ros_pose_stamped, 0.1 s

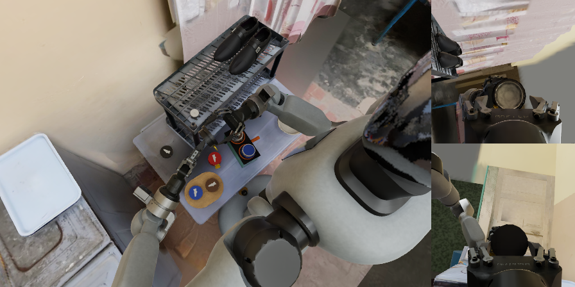R 292 113 482, -6 95 31, 99 2 14, 70. L 288 148 478, 30 -93 23, -26 16 95, 79. Camera 88 256 1091, 27 -21 -94, -62 -79 0
right_pose: {position: {x: 0.2921, y: 0.1134, z: 0.4824}, orientation: {x: -0.369, y: -0.456, z: -0.596, w: 0.549}}
right_gripper: {position: 0.0700}
left_pose: {position: {x: 0.2882, y: 0.1480, z: 0.4776}, orientation: {x: 0.618, y: 0.035, z: 0.198, w: 0.760}}
left_gripper: {position: 0.0790}

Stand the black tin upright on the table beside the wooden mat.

right_pose: {position: {x: 0.2920, y: 0.1135, z: 0.4822}, orientation: {x: -0.370, y: -0.456, z: -0.596, w: 0.549}}
right_gripper: {position: 0.0588}
left_pose: {position: {x: 0.2887, y: 0.1422, z: 0.4794}, orientation: {x: 0.617, y: 0.036, z: 0.197, w: 0.761}}
left_gripper: {position: 0.0778}
